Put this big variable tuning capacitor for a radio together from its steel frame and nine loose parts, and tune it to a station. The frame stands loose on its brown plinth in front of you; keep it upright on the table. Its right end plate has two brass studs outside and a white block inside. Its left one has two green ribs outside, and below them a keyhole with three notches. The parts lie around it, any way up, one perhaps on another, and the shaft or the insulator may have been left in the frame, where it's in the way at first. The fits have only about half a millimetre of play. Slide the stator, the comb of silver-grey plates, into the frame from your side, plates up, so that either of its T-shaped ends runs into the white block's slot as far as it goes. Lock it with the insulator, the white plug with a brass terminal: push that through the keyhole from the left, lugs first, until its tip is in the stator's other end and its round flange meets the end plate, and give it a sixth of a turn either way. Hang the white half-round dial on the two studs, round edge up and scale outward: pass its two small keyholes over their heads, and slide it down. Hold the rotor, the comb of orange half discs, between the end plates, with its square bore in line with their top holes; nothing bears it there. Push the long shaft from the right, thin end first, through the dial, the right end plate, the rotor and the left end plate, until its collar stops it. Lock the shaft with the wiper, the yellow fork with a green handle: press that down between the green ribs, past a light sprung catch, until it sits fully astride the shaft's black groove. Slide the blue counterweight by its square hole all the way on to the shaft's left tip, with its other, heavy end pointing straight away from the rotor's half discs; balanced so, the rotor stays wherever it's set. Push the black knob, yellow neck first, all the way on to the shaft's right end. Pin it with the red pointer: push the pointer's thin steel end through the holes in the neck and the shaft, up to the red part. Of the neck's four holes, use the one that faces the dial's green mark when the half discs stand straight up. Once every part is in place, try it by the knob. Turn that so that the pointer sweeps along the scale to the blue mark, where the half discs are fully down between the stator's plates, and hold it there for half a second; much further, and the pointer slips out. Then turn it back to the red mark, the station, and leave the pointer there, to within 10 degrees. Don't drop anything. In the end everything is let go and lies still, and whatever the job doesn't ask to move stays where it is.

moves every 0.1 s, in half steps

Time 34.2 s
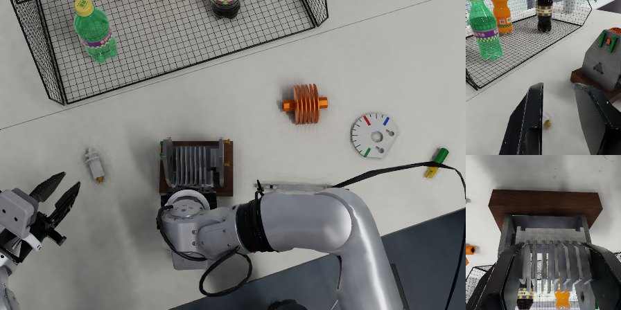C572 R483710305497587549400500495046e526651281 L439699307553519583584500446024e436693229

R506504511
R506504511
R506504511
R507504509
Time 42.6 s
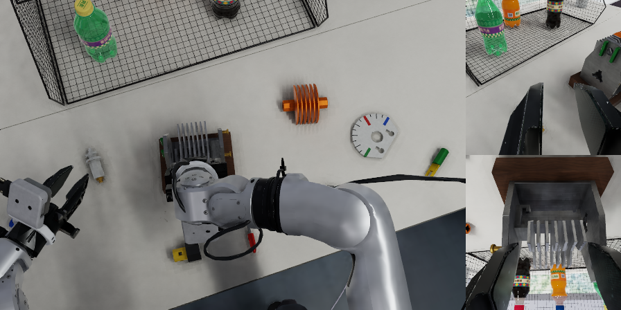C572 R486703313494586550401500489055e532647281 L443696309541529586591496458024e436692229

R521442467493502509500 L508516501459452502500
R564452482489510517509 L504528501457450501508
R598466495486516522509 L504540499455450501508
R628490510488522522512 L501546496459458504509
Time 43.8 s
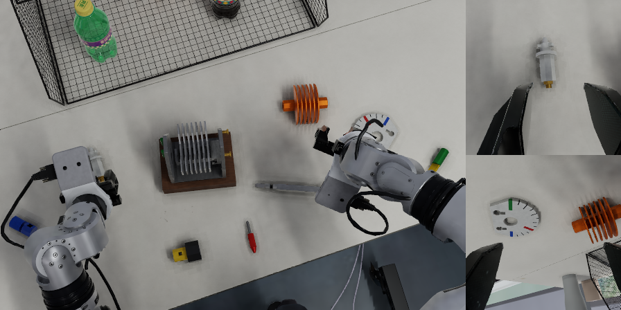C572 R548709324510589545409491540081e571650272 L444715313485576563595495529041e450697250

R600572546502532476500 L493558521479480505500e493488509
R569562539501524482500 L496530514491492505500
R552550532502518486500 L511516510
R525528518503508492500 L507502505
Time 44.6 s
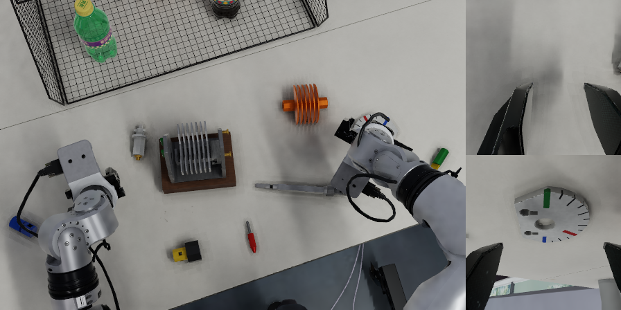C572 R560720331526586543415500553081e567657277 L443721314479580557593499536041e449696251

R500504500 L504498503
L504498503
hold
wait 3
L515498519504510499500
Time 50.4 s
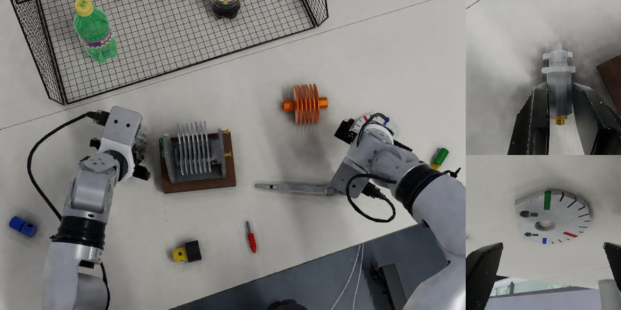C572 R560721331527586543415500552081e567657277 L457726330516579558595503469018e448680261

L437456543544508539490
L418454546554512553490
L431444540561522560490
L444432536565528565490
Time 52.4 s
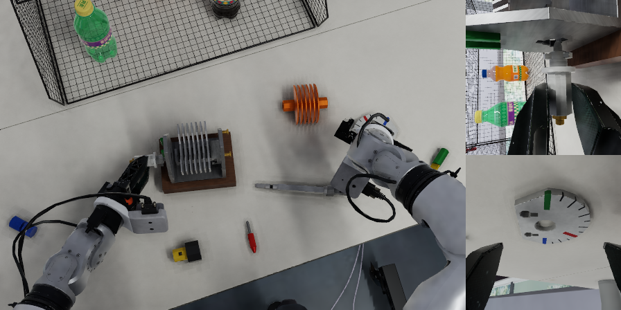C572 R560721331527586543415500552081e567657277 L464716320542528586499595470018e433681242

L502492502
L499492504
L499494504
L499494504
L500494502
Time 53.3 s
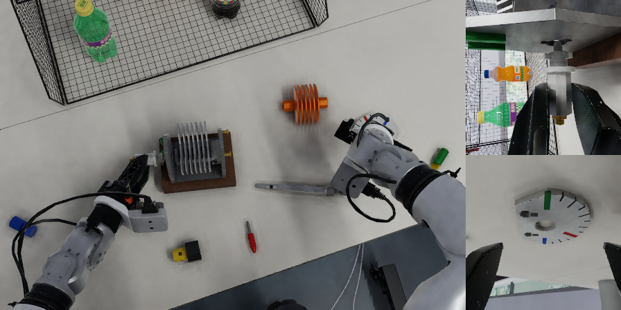C572 R560721331527586543415500552081e567657277 L464715320542527587499596471018e433681242

hold
L504498499500498498490
L509498497
L511498498
L508502499
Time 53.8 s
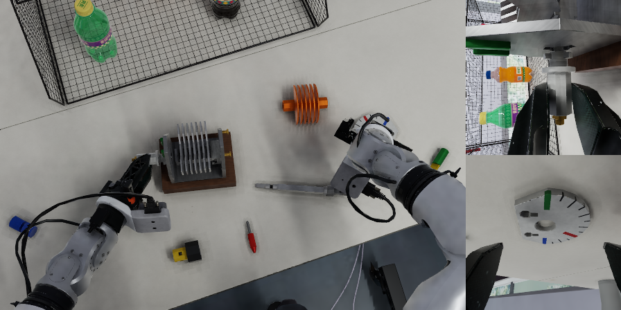C572 R560721331527586543415500552081e567657277 L466714320542526587499596472018e433682242

L506502499
L508504499
L508502499
L508502499
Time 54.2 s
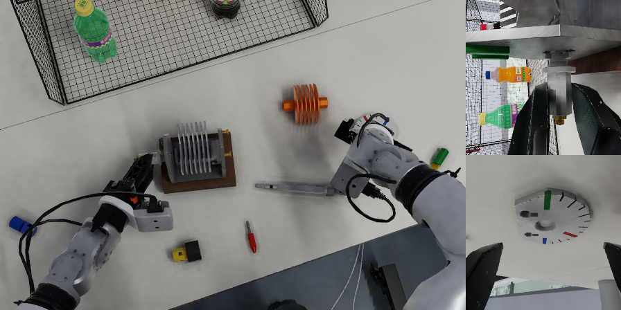C572 R560721331527586543415500552081e567657277 L466715321542526587500596471018e434682242

L508502499
L506502499
L506502499
L506500499
L506500499
L507500497
L507500497
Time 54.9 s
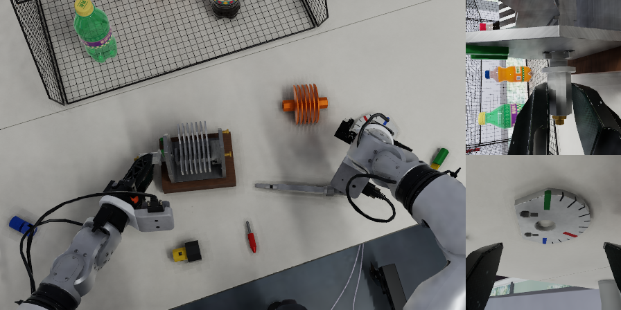C572 R560721331527586543415500552081e567657277 L466715321541527587500596471018e434682242

L506500499
L506500499
L504500499
L504500499
hold
L500500498
L496500499
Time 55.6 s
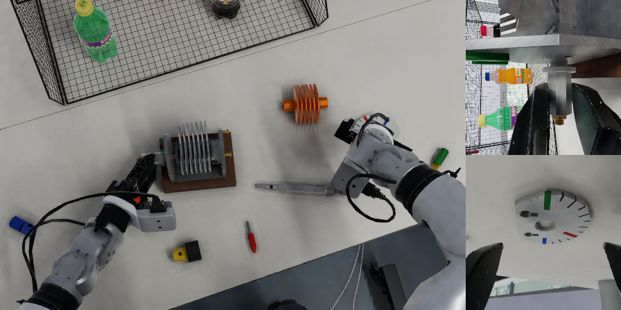C572 R560721331527586543415500552081e567657277 L467715321542526587500596471018e434682242

L492502499
L492502499
L492502497
L494502497
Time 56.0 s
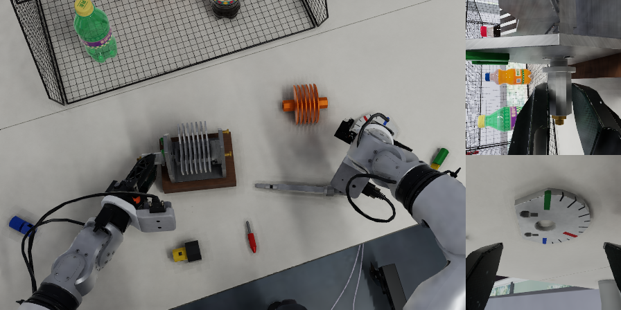C572 R560721331527586543415500552081e567657277 L467715321542526587500596471018e434682242

L494502497
L496502499
L496502499
L498502502
hold
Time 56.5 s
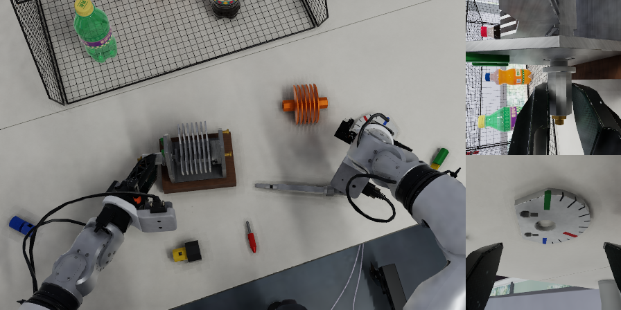C572 R560721331527586543415500552081e567657277 L468715320542526587500596471018e434682242

L496502501
L492502501
L492502501
L492502501
L494502501
L494502501
L494502499
L494500499
L496500499
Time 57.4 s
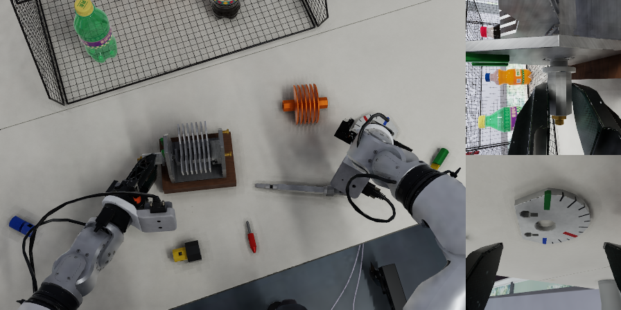C572 R560721331527586543415500552081e567657277 L468715320542526587500596471018e434682242

hold
hold
hold
L504502501
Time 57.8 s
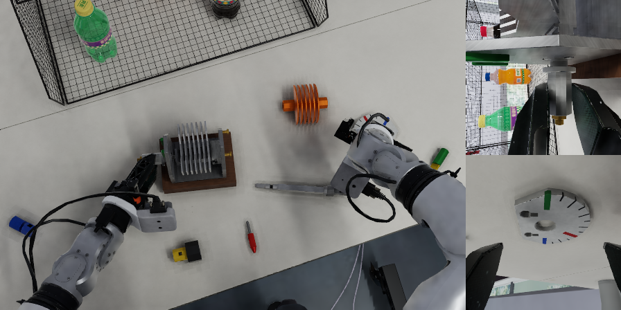C572 R560721331527586543415500552081e567657277 L468715320542526587500596471018e434682242

L512500502
L516500503
L518500501
L514502500
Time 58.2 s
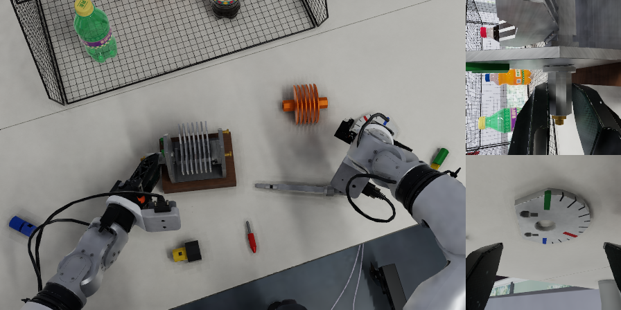C572 R560721331527586543415500552081e567657277 L469715321541526587500596471018e434683242

L508500499
L506500501
L506500501
L506500501
L506500501
L506500499
L506500499
L506500499486502498490
L506500499470502497490
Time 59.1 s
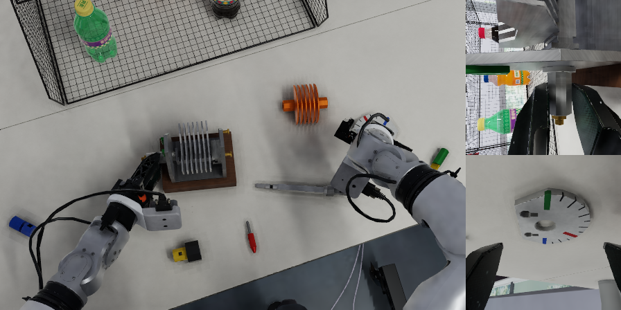C572 R560721331527586543415500552081e567657277 L469715321541530586499595467018e434682243

L504502499457500493490
L504502499451500492490
L505502497449500492490
L503502496449500492490
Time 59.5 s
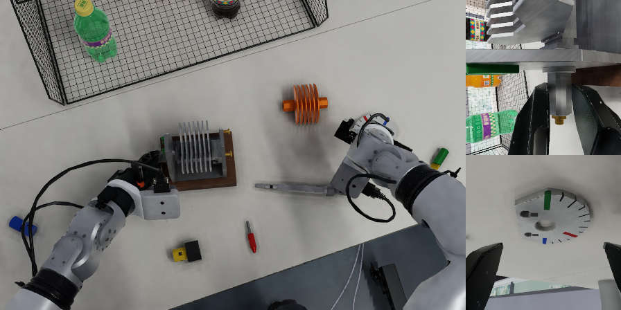C572 R560721331527586543415500552081e567657277 L469715321542549576501584445018e434678245

L501502496449500490490
L501502496449500490490
L501502496449498490490
L499502496449498490490
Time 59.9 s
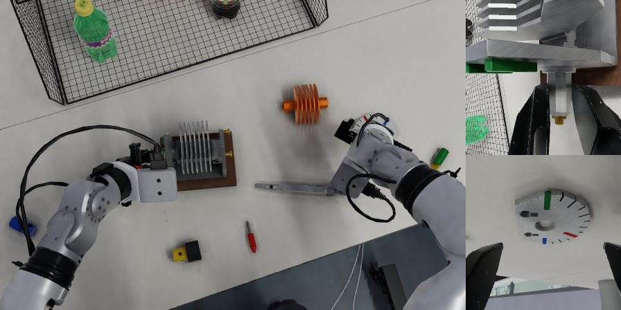C572 R560721331527586543415500552081e567657277 L470715321544568559504564423018e436675251

L499502496449498492490
L499502496451500492490
L499502496455500493490
L501502496459500491490
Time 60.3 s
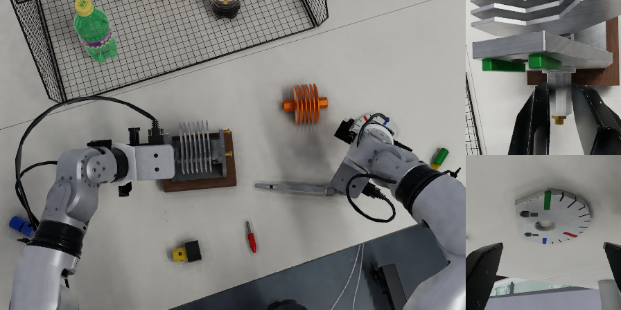C572 R560721331527586543415500552081e567657277 L470715321546582534506536407018e442673259

L497500495469498493490
L499500496477498494490
L498500498486500496490
L498500498492500497490
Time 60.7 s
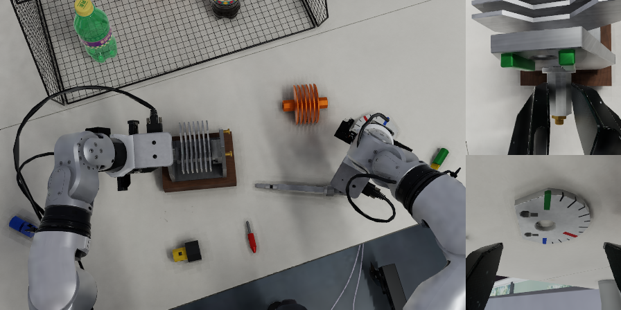C572 R560721331527586543415500552081e567657277 L470715321548584525507524403018e447672264

hold
hold
hold
L500500498498500500514
L500498498500500500514
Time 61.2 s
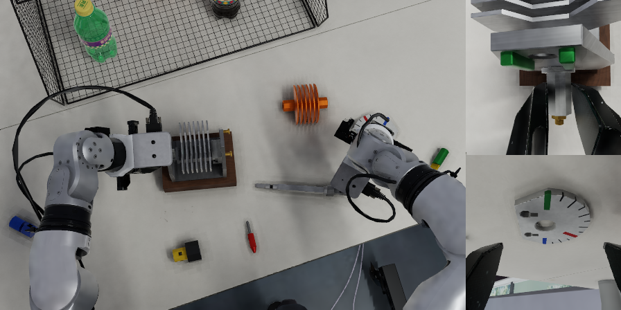C572 R560721331527586543415500552081e567657277 L470715320549584524507523403019e448672264

L500498500500500500512
L499496504
L497500504
hold
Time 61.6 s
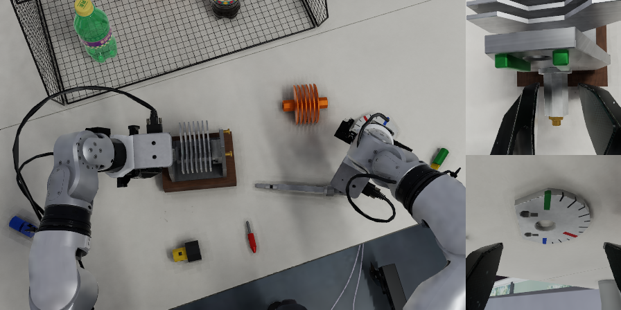C572 R560721331527586543415500552081e567657277 L470715320549584523507523403031e447672264

hold
R503516509500504502500 L488482496
R504532515498506502500 L479466491500500498500
R507536519500506502500 L470456483499494478500
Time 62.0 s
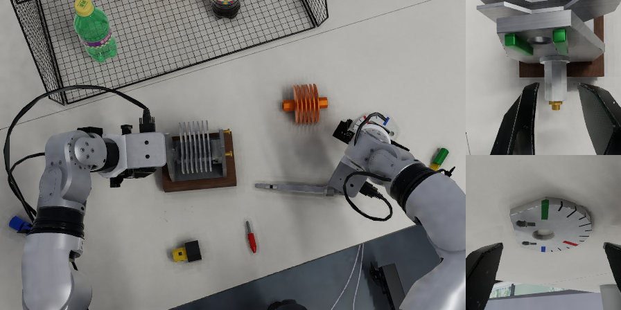C572 R560724332527587542415501553081e565659278 L467712319549584524508522403031e445671262

R511530520 L473452481501488456500
R512516514 L469456481504478436500
R509506507 L465458480507470428500
R506498503 L459458479512460427500
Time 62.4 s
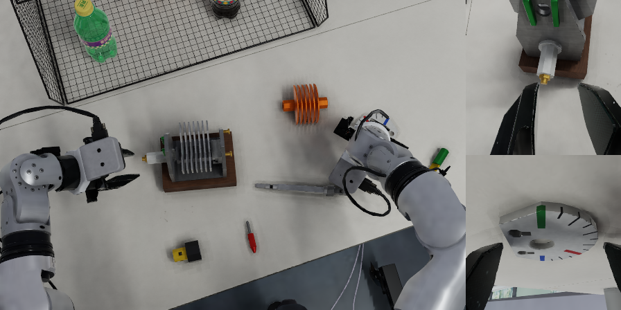C572 R561727335527586542416500555081e563662279 L460708314570563533531515406031e439674255

R502500500 L458458481513454429500
L456456483518446436500
L452454482519440442500
L447452479521440457500
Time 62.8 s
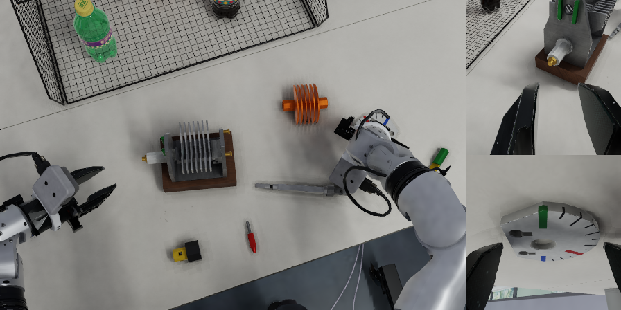C572 R561727335527587542416500555081e563662279 L450706309571535562565504424031e432679239

L450450482522442465500
L454450487520456479500
L459454487516466486500
L474464498513482494500
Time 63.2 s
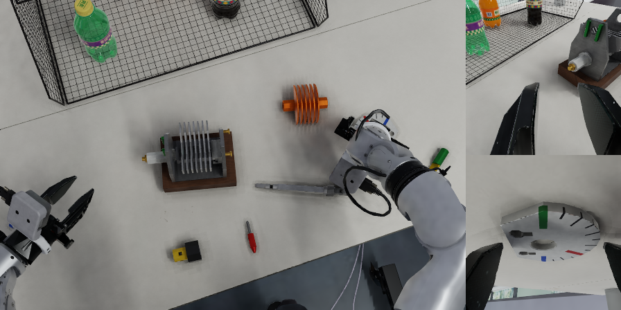C572 R561727335527587542416500555081e563662279 L443701306556522580582499443031e429676227

L488478500509492497500
L493486503506498501500
L494494499
L494494499
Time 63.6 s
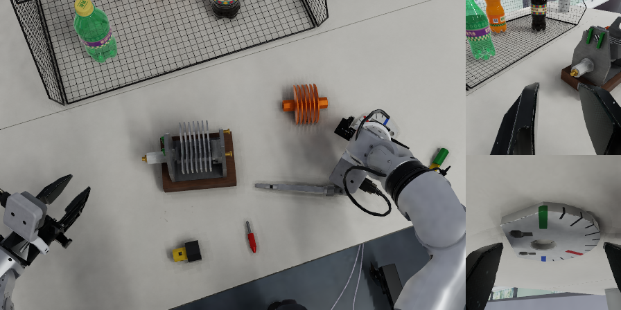C572 R561727335527587542416500555081e563662279 L442699306554520582583500445031e428676227

L494494499
L494498499
L496500497
hold
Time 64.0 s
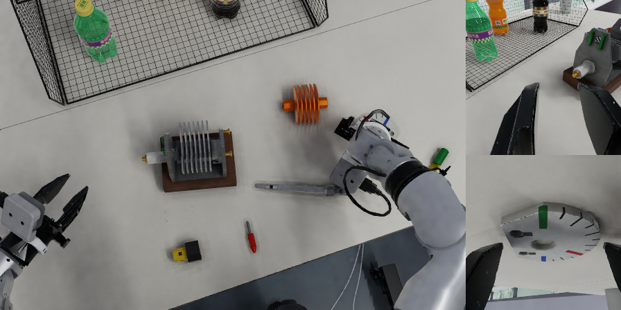C572 R561727335527587542416500555081e563662279 L442699306554519582584500445031e428676226

hold
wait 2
R500502500
R502504502
R502506502498500500500
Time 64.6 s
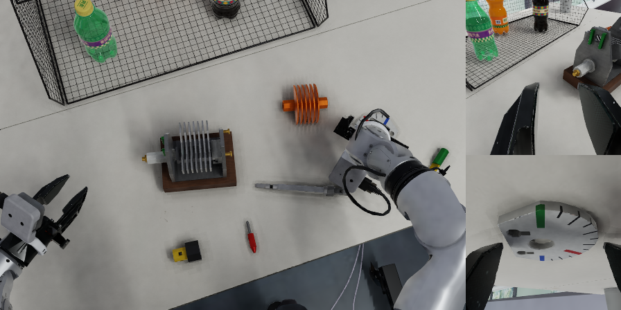C572 R561727335527586542416499555081e563662280 L441699306554519582584501445031e428676226

R504508503
R504508499
R507506497
R505506497498502500460
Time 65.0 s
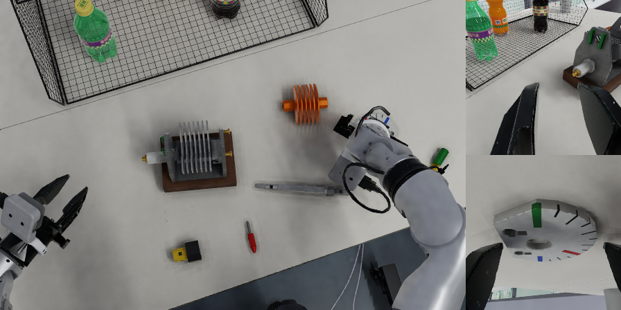C572 R561728336527587542416500554076e562663280 L442699306554519582584501445031e428676226

R505506497498502500460
R505506497498502500460
R503506496498500500460
R501504496498500500460
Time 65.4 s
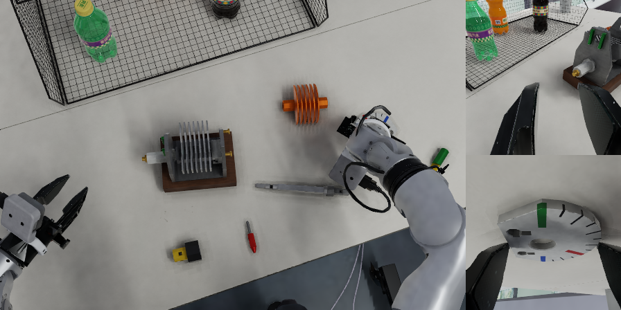C572 R562728336527587542417500555071e562663280 L442699306554519582584501445031e428676226

R501504496
R501504496
R501504496
R501504496
R501504496
R501504496
R501504496
R501504496
R501504496498500500514
R501504496498500500508
R501504496498500500507
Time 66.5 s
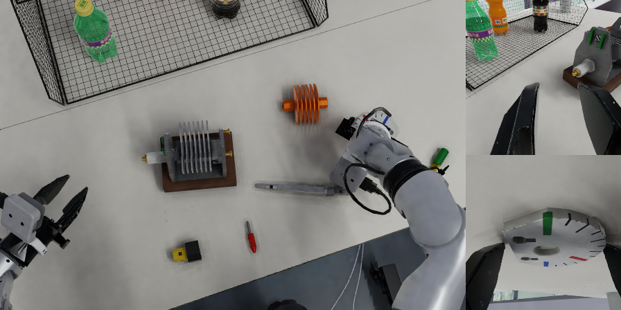C572 R562729335527587541417500555078e562664280 L442699306554519582584501445031e428676226

R497496504
R497496504
R497496504
R497496504
R497498504
R499498504
hold
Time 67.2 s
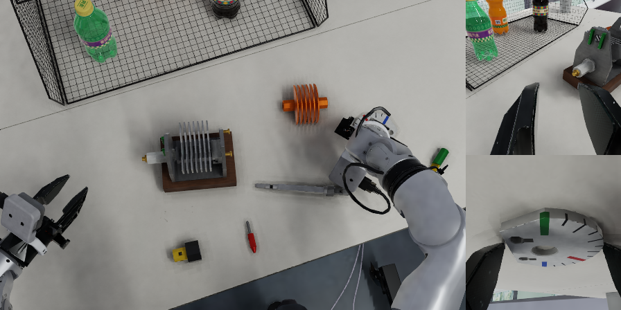C572 R562729335527587541416500555078e562664280 L442699306554519582584501445031e428676226

hold
hold
R502498500500500500460
R500498500500500500460
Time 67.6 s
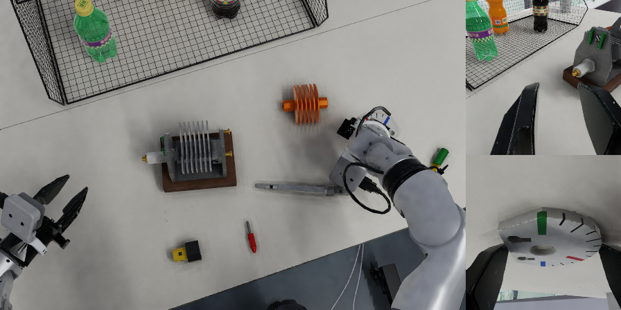C572 R562729335527587541416501555071e562664280 L442699306554519582584501445031e428676226

R500498500500500500460
R502498500502500500460
R500498500502500500460
hold
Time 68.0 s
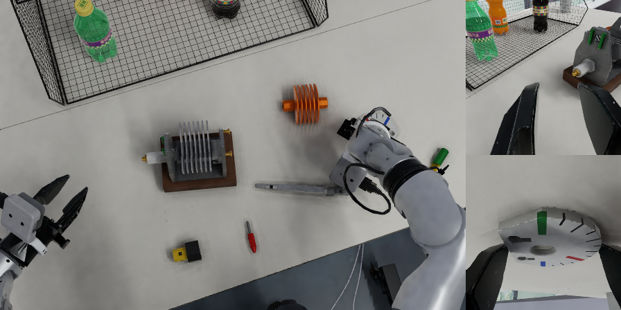C572 R562729335527587541417500555071e562663280 L442699306554519582584501445031e428676226

hold
hold
hold
R500486502
R500472500
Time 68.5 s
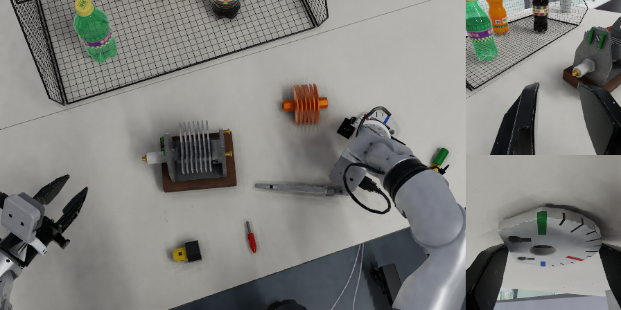C572 R561728335527587541417500555071e562663280 L442699306554519582584501445031e428676226

R472456500500488514490
R442450497497478530490
R398444492496466548490
R369440485497460558490
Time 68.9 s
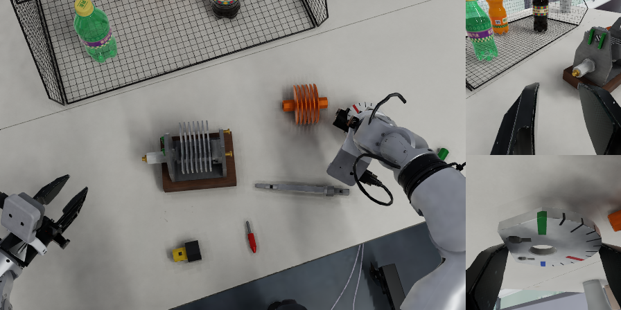C572 R552717336507590544412485544071e565657278 L442699306554519582584501445031e428676226

R350436476500460567490
R345434471501460573490
R343432467504464580490
R344428465507466582490
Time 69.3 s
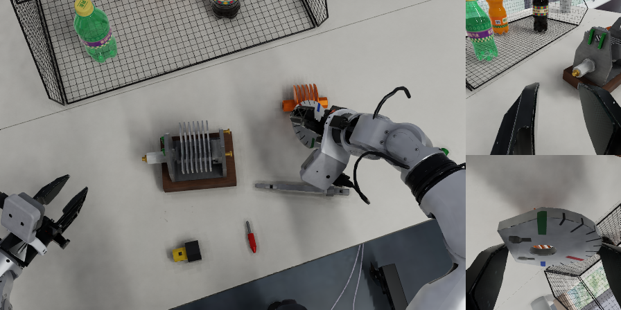C572 R528707332461582542418448525071e568654276 L442699306554519582584501445031e428676226

R358430463511472587490
R370432461510474589490
R398440468514480591490
R415446472516486592490e509558497
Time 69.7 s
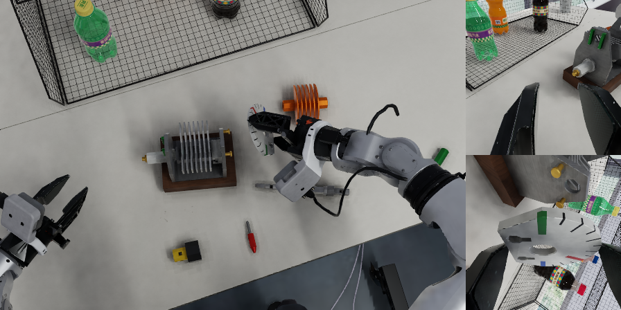C572 R509699326422549539452413513071e570659275 L442699306554519582584501445031e428676226

R443468479517490582490e505568497
R462476486521494574490
R479482493521498558490
R494494499515502545490
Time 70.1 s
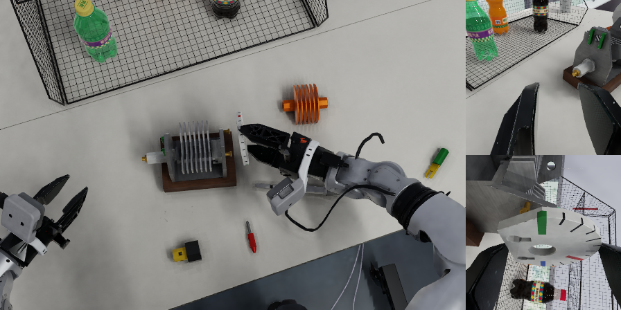C572 R503699323409515539486401505071e570670275 L442699306554519582584501445031e428676226

R490492500512502528490
R482494499507502519490
R484490499504502511490
R490492498501500508490
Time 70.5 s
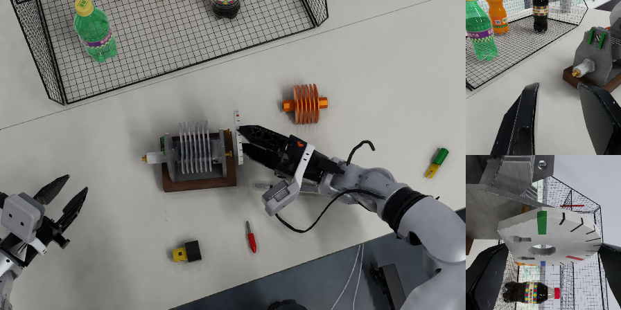C572 R501699324409502541497400500071e568674275 L442699306554519582584501445031e428676226

R494492497
R495492495
R495494495
R497494495
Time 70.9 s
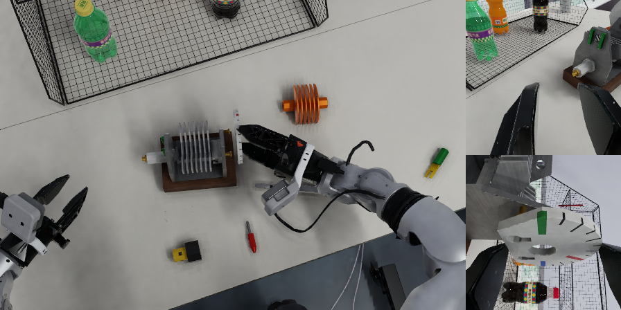C572 R501698324409501541498400499071e568674275 L442699306554519582584501445031e428676226

R496494497
R496496497
hold
hold
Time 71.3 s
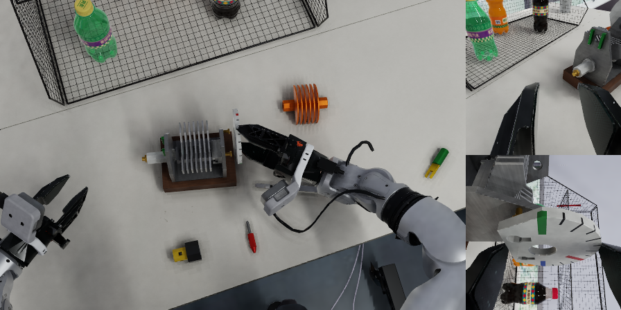C572 R501698323409500541500400499071e568674275 L442699306554519582584501445031e428676226

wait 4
R498498498
R494498497498498498490
R492498499
R494500501
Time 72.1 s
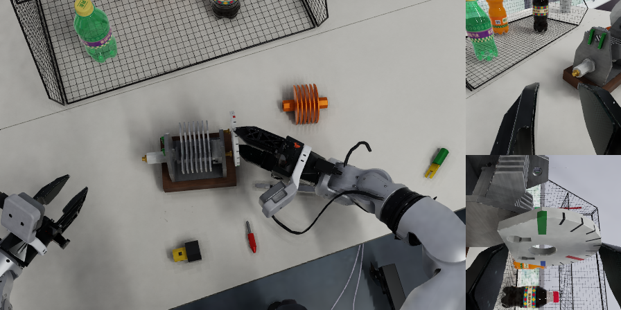C572 R500698322408501540499400500071e568674275 L442699306554519582584501445031e428676226

R494498501
R494498501
R491498503
R491498503
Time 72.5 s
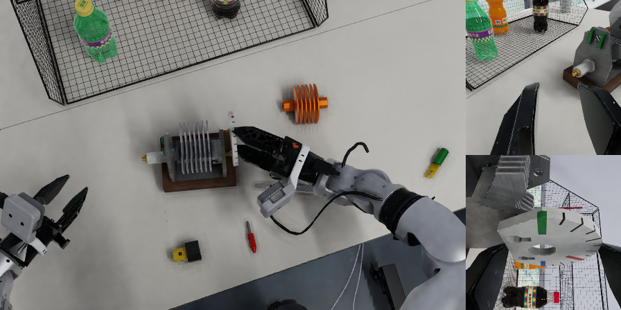C572 R499698323409501541499400500071e567674275 L442699306554519582584501445031e428676226

R492496501
R492496499
R494498499
R494498499
R494498499
R494498499
R494498497
R494498497
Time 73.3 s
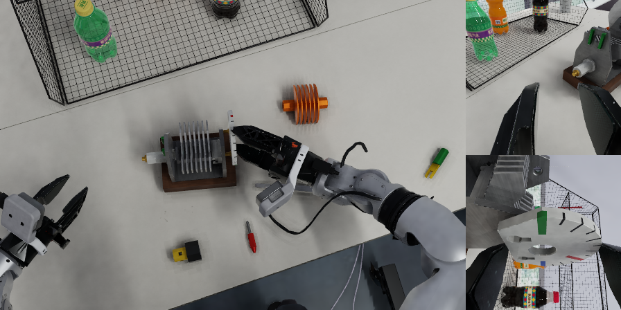C572 R499698323409501541499400500071e567674275 L442699306554519582584501445031e428676226

R498498500
R500498500
R500498498
R498496498
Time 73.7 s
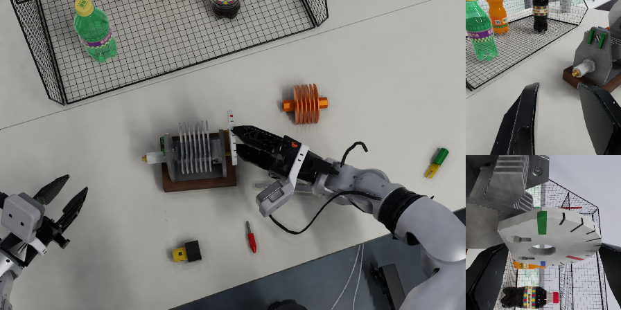C572 R499698323409501541499400500071e567674275 L442699306554519582584501445031e428676226

R498496498
R498496498
R498496498
R496498499
